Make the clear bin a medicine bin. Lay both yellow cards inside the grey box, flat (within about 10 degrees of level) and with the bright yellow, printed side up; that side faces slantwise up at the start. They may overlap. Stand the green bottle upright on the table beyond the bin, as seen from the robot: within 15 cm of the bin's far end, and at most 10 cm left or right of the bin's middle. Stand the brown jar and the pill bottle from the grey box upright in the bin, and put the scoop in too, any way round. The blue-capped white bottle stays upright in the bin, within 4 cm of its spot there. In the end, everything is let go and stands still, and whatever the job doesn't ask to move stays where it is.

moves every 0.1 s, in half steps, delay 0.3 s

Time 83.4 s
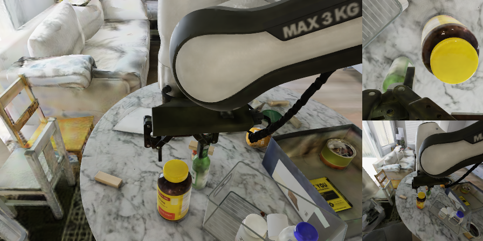C538 R505597338502600499401502486079e600494277

R481536506
R481532506
R481530506
R482530504
R482528504
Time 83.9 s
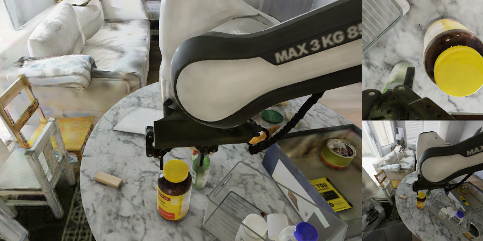C538 R505602338502600499401502486079e600495277

R482522504
R482518504
R481514506
R481512506
R482512504
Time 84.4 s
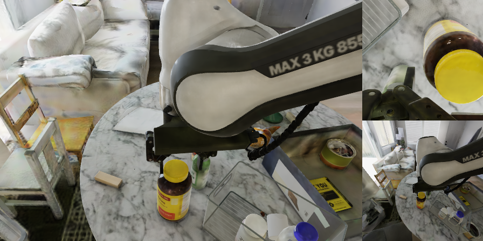C538 R505605338502600499401502486079e599496278

R482512504
R485512504
R489508505
R492504504
R494498505
R496496505
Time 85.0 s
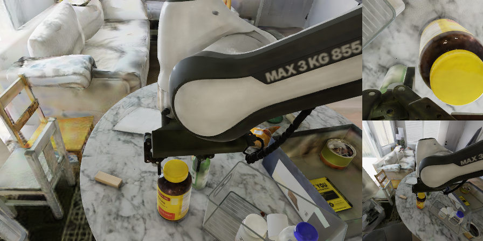C538 R504607338501600500401501486079e598496278

R498496503
hold
hold
hold
hold
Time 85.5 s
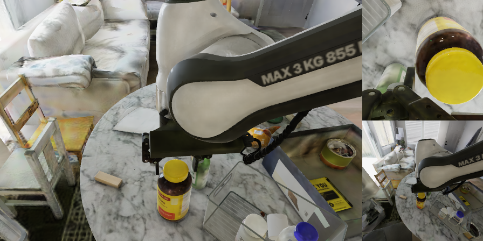C538 R503606338500600500401500486079e598497278

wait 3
R503500500498500499460
R503500500498500499460
R501500498498500499460
R500500500500500500460
R500500500500500500460
R500500500500500500460
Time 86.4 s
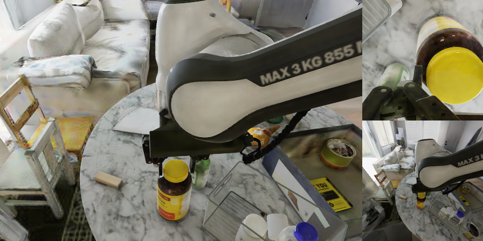C538 R503607338501600500401501486056e598497278

R500500500500500500460
R500500500500500500460
R500474500
R500448500
R500404500
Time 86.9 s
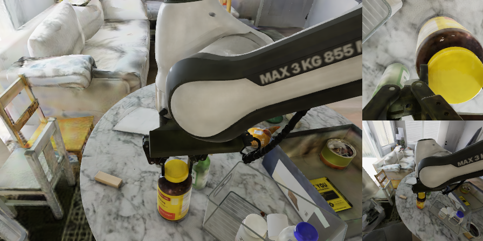C538 R503607338501600500401501486055e598497278

R499364502
R508336499
R520322497
R547334492
R570352491
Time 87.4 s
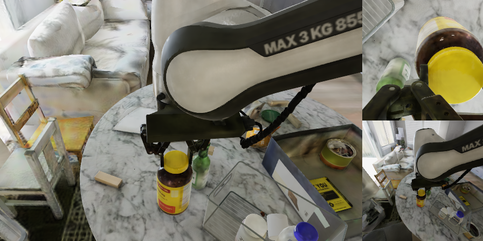C538 R503597339502600499401502486055e599495277

R590392491
R601424489
R609448485
R588468484
R590476481498496503490
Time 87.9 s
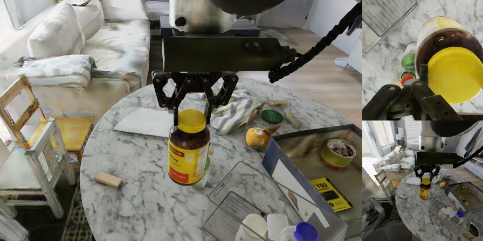C538 R512569340502600501401502488055e609487272

R594480482499496504490
R603480483499496504490
R585480485501494506490
R578486484501494508490
R571492484503494510490
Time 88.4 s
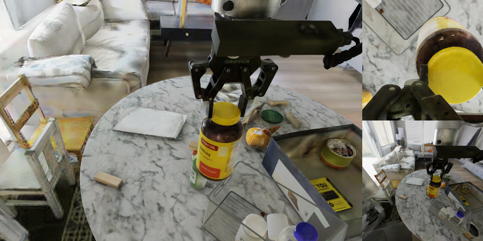C538 R525566339504600499401504488055e618481268

R564498487503494510490
R557498489504496508490
R549496491504496508490
R533494492504496508490
R525498493504494508490
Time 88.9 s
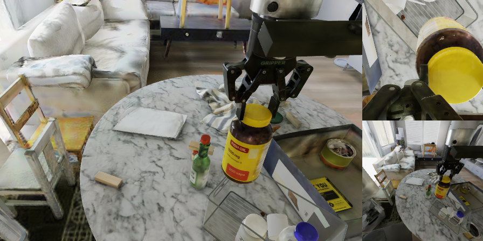C538 R538566338504600498401504488055e626477264

R518500496506494509490
R517504497506494509490
R517506497504496508490
R518506498504496508490
R516504499504496508490
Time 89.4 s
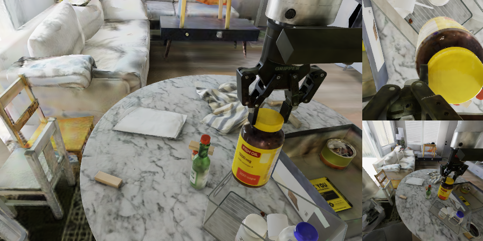C538 R543568337504600498401503488055e630476262

R513498499506494509490
R511492498506494509490
R508488499504494508490
R508486499505496506490
R508486499505496506490
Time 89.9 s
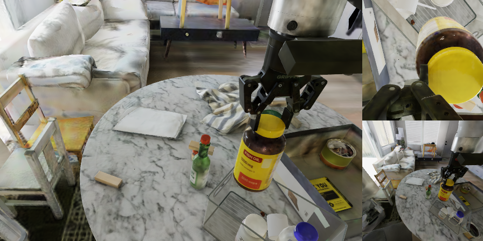C538 R545571337504600498401503488055e630476261

R507486497505496506490
R507488497505496506490
R505490496504496505490
R502496497
hold
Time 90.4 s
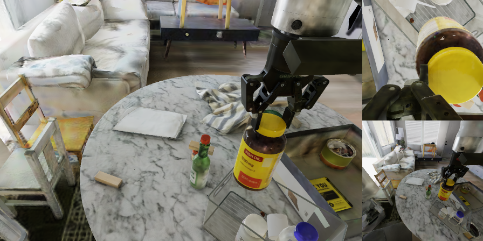C538 R545570337502600499401501487055e632475260

R497502500
R496504502
R496502505
R496502505
R496502505
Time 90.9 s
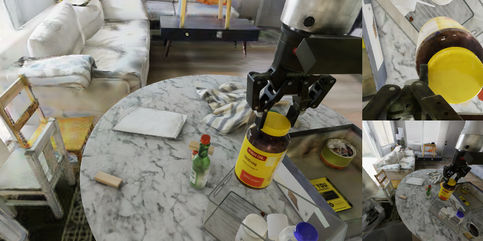C538 R546569336500600500401500485055e634475259

R496502505
R495502504
R495502504
R496500502
R496500502
R496498502
R496498502
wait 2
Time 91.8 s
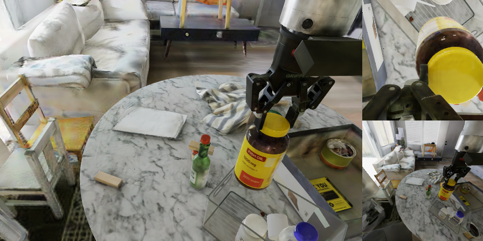C538 R546569337500600500401500486055e634475259

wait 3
R502516497
R502534497
R502556497
R502574497
R502586497
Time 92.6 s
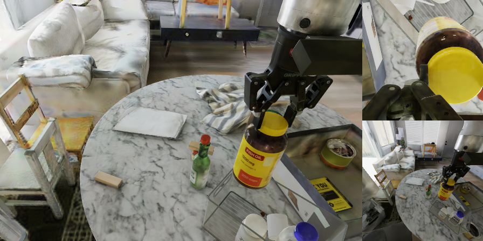C538 R545570337500600500401500486055e633475260

R505588496
R506586495
R506584495
R506580495
R506574495
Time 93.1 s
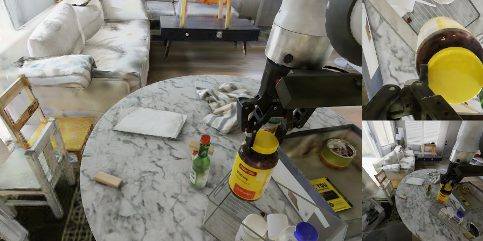C538 R545584338501600500401501485055e629476263

R507558493
R507548493
R507538493
R507532493
R507528493
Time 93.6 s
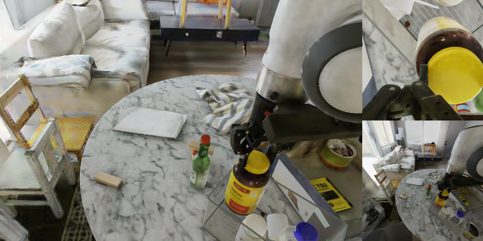C538 R545597338502600500401502485055e624478266

R507522493
R507520493
R507520493
R507520493
R506522492
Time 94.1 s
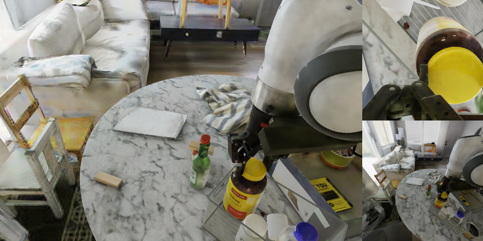C538 R545602338502600500401502485055e622479268

R507518490
R507512490
R507506490
R507502490
R507502490
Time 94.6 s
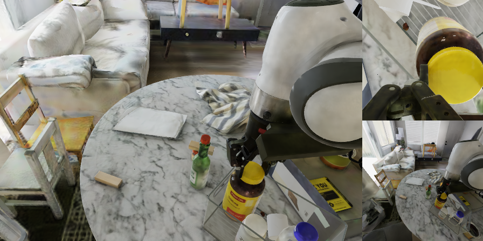C538 R545605338502600501401502485055e621480269

R507502490
R507500490
R507500490
R506500492
R505502494
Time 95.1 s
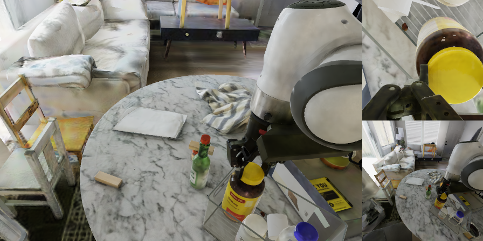C538 R545606338500600501401501485055e621480268

R502502497
hold
hold
hold
R500500500498500499517
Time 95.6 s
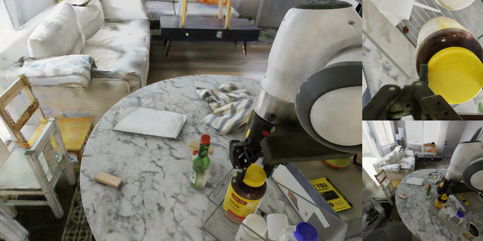C538 R546606337500600500401500486055e622479268

R500500500498500499517
R500500500498500499517
R500500500498500499510
hold
hold
hold
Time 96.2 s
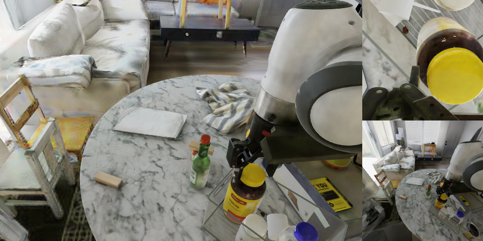C538 R546606337500600500401500486072e622479268

hold
hold
hold
R498498503
R498478503
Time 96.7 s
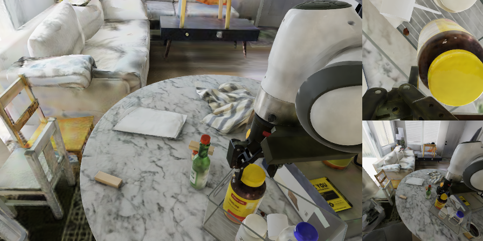C538 R546606336500600499401500486072e623479268

R498458503
R498424503501500498506
R502396501502500501506
R503380500503500500511
R506374499503500500506
R507394497503502500508
R507418500
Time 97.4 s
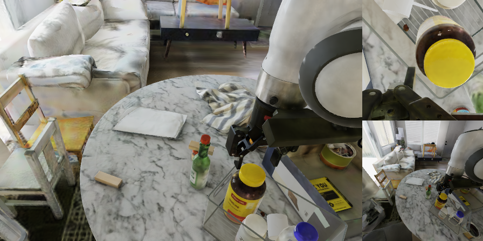C538 R545594337500600498401500486080e626478265

R506454502
R505482504
R505500504
R504504505
R504504505
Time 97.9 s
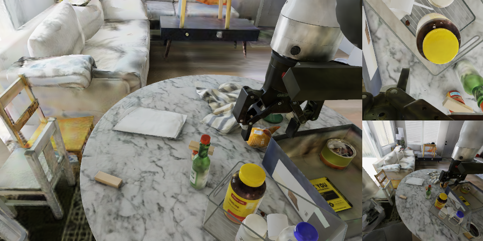C538 R545578336499600498401499485088e631475261

R504504505
R504504505
R502504504
R499504502
hold
hold
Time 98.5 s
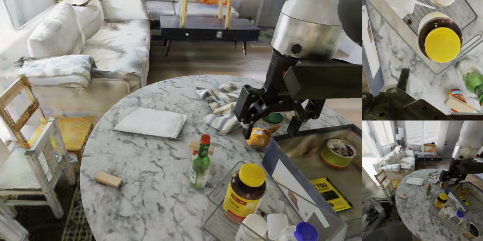C538 R546578337500600499401500486088e631475261

hold
hold
hold
hold
hold
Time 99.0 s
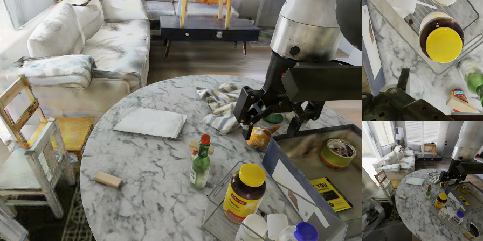C538 R546578337501600499401501487088e631476261

hold
hold
hold
hold
hold
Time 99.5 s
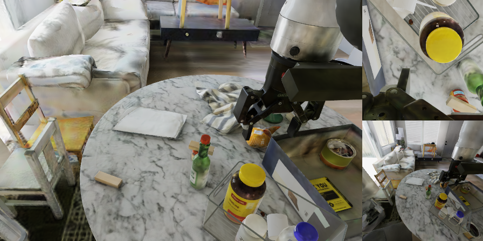C538 R546578337501600499401501487088e631476261

hold
hold
hold
hold
hold
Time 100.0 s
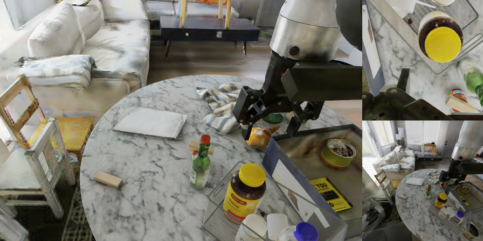C538 R545578337501600500401501486088e631476261

done
